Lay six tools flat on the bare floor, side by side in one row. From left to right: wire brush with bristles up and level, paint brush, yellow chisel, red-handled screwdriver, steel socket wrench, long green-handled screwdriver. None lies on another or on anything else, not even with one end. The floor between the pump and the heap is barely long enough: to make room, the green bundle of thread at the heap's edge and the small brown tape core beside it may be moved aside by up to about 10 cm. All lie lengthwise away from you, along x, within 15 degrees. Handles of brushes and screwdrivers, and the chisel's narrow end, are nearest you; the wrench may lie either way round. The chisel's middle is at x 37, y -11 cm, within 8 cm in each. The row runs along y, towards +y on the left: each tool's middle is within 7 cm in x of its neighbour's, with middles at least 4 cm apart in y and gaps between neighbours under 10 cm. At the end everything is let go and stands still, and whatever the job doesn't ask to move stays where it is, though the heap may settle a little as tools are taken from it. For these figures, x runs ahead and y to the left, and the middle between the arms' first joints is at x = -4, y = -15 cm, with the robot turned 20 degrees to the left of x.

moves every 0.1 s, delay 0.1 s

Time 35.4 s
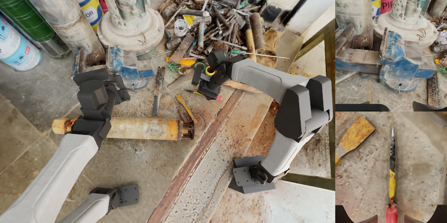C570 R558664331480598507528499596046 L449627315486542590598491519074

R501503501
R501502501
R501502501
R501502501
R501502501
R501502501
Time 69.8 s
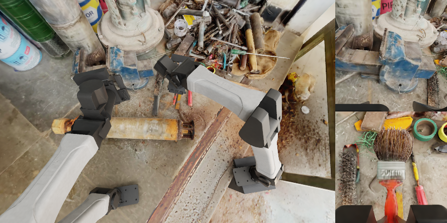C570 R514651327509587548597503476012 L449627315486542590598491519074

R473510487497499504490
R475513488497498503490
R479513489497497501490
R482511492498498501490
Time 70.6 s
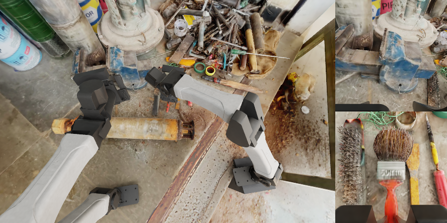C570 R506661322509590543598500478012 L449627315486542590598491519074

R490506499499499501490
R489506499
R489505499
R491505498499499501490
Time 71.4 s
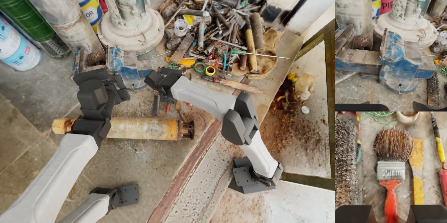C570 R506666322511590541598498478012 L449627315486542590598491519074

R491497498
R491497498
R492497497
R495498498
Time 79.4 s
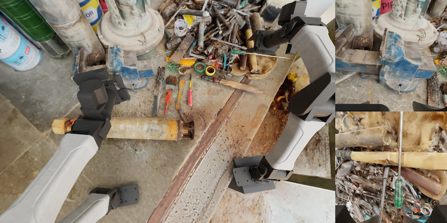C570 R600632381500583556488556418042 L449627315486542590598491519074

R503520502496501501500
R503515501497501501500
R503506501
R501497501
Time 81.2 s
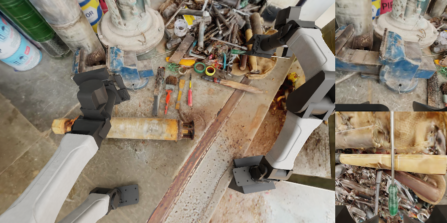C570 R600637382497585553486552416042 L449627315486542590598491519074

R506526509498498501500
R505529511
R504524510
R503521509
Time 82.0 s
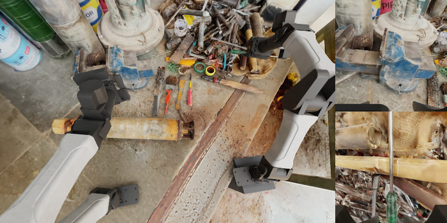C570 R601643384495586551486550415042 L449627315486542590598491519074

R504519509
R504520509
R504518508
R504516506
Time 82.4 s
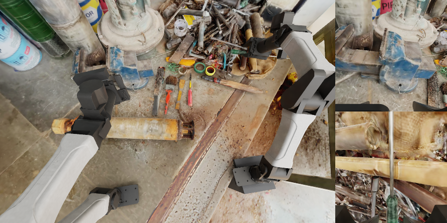C570 R601645385495586551486550415042 L449627315486542590598491519074

R503514506
R503512505
R504512505
R503513505
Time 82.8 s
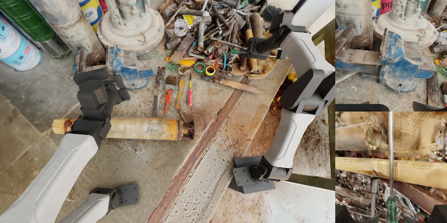C570 R601646386495586551486550415042 L449627315486542590598491519074

R503512504
R503509502
R503503501
R502498501
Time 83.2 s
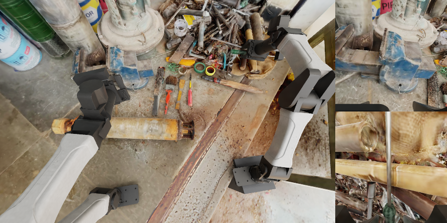C570 R601650387495586551487550414042 L449627315486542590598491519074

R501497501
R499498500
R499498500
R499498499
R499498499
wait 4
R499498499499500500460
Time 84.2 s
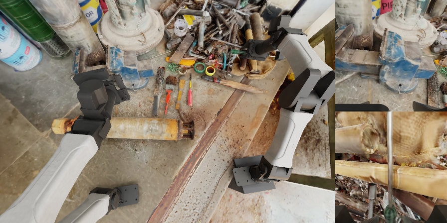C570 R602649387495586551487550414042 L449627315486542590598491519074

R499499499499500500460
R499498499499500500473
R499502498499499500484
R499501499499499500484
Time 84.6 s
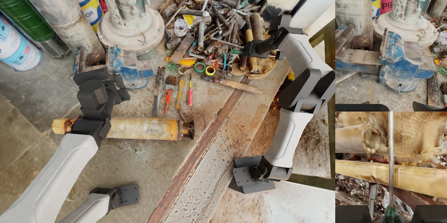C570 R602649387495586551487550414017 L449627315486542590598491519074

R500500501500500500484
R499490499502500500490
R499480497503500500490
R498468493505499500490
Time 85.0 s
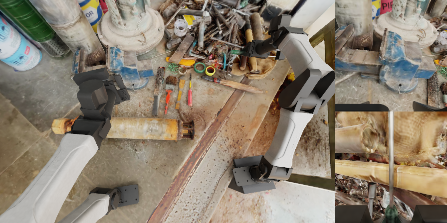C570 R602649387495586550487549414017 L449627315486542590598491519074

R497455489507499499490
R490447478508495499490
R485443471509491498490
R480453466508487498490
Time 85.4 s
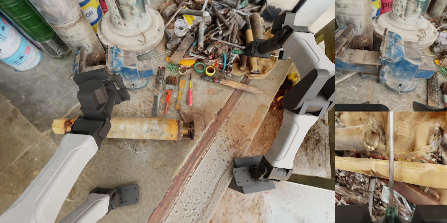C570 R601643382494586550489550414017 L449627315486542590598491519074

R476466465507484497490
R472480465505482497490
R470489464504481497490
R470491463504481497490
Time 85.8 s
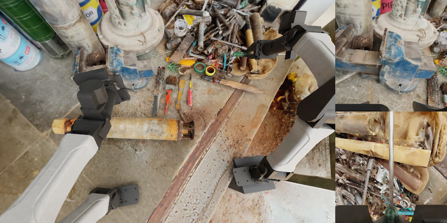C570 R595636370489585551502551414017 L449627315486542590598491519074

R472489463505481497490
R473487464506481498490
R473487465506481498490
R473490465506481498490
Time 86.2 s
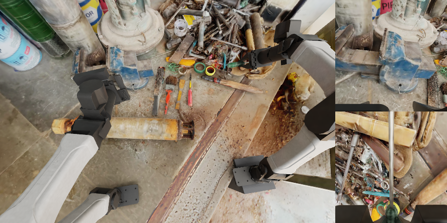C570 R588637356482587546518549415017 L449627315486542590598491519074

R480491476505486498490
R479493475505486498490
R479495472505485498490
R476498462503483498490
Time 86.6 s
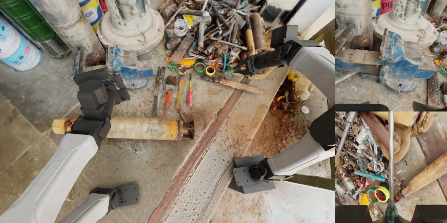C570 R581638346477587543534549420017 L449627315486542590598491519074

R481495471503487499490
R480494472504487499490
R479497469504486499490
R476501461502484498490
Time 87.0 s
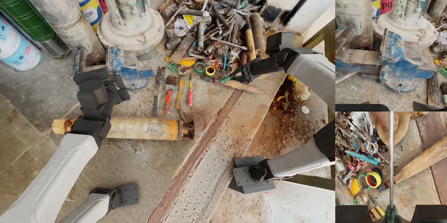C570 R575639337473588539545548425017 L449627315486542590598491519074

R480498471502487499490
R481498471503486499490
R481500467502486499490
R478503459501484499490
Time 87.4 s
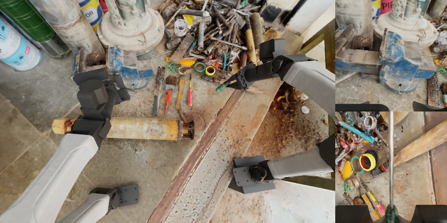C570 R570640329469588535555547431017 L449627315486542590598491519074

R482500469502487499490
R481501469502487500490
R482503466501486499490
R479507459500484498490
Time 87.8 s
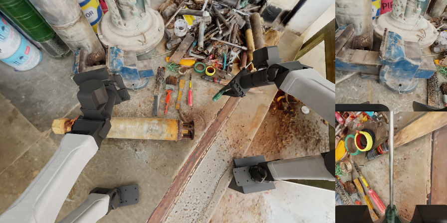C570 R564641319466589531565545439017 L449627315486542590598491519074

R476508457500483498490
R476510456500483498490
R479511457500483498490
R480513458501483498490
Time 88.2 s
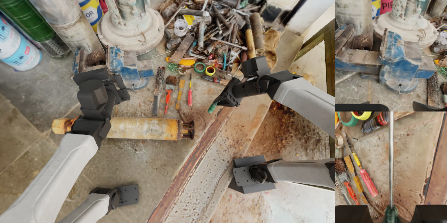C570 R556645305464591521577542452017 L449627315486542590598491519074

R480513460501483498490
R480513462501484499490
R481516466500485498490
R484519470499487498490
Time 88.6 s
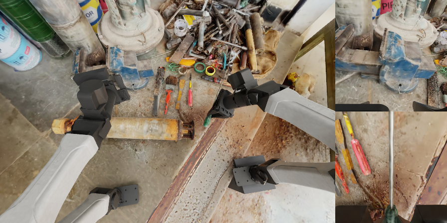C570 R550649294463592513585539465017 L449627315486542590598491519074

R490515479499491498490
R494518484497494497490
R496522488496496496490
R497524489495497495490
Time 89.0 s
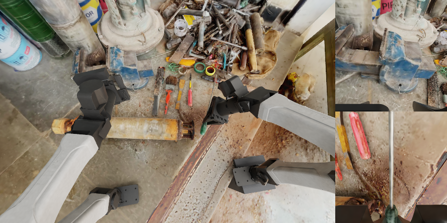C570 R546653287464593507589537473017 L449627315486542590598491519074

R499523490494497495490
R501520493495499496490
R503518496496500496490
R502514498497500497490
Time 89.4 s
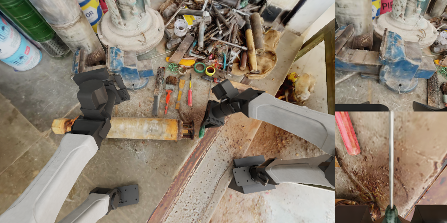C570 R545658285468595499591531473017 L449627315486542590598491519074

R501512499498500498490
R501512500498500498490
R500511500498500498490
R500511501498500498490
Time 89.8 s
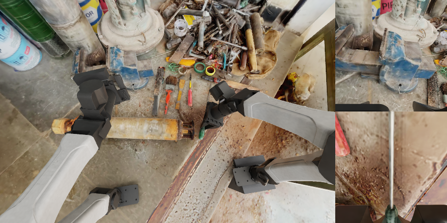C570 R545662284470595496592527472017 L449627315486542590598491519074

R499507502
R499503502
R499502502
R499501502
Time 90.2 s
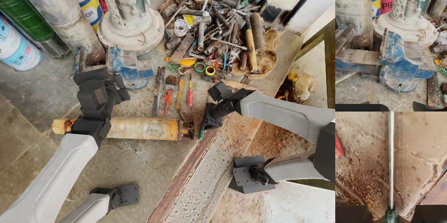C570 R545664284472596494592526472017 L449627315486542590598491519074

R499502501
R499502501
R499501501
R500501501
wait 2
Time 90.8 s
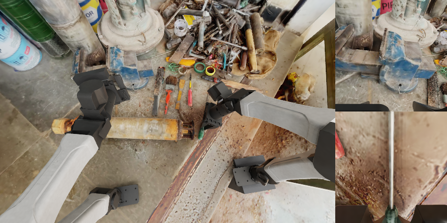C570 R545664284471596494592526472017 L449627315486542590598491519074

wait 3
R500501499500500499514
R500501499500500499513
R500500499500500500513
hold
hold
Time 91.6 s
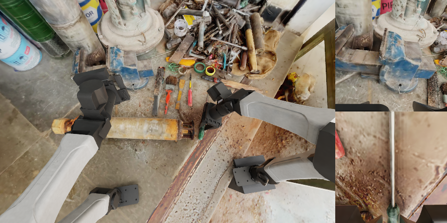C570 R545664284472596495593526473029 L449627315486542590598491519074

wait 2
R503492500503501502500
R505485499506501504500
R508470500512502507500
R511457501516502509500
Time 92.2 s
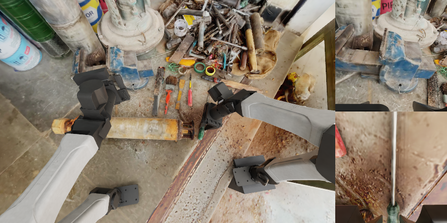C570 R546661284469595498592529474028 L449627315486542590598491519074

R516460515518497506508
R521470526518492501508
R519486522512491497500
R520490526512488494500
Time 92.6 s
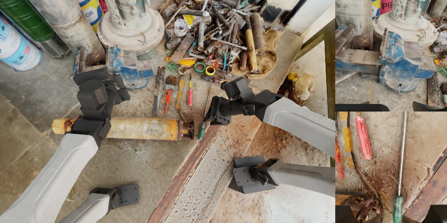C570 R549651289463592514590540480037 L449627315486542590598491519074

R519491531513485492500
R518493529511486492500
R520494532512485491500
R521495532512484490500
